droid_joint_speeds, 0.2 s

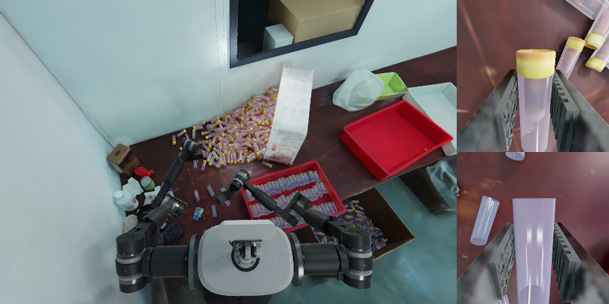R joints -59 104 41 -82 19 99 22, 385 75 94, 10 21 -97, 57 -82 -12, 26. L joints -126 -96 118 -70 -13 96 -37, 654 274 86, 11 -8 -99, 13 -99 10, 21. Camera -93 48 1462, 51 0 -86, -2 -100 -1

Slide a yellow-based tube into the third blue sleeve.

[-0.25, -0.27, 0.52, -0.29, 0.54, -0.56, 0.28, 0.73, 0.24, -0.01, -0.22, -0.65, -0.53, -0.01, 0.47, 0.78]
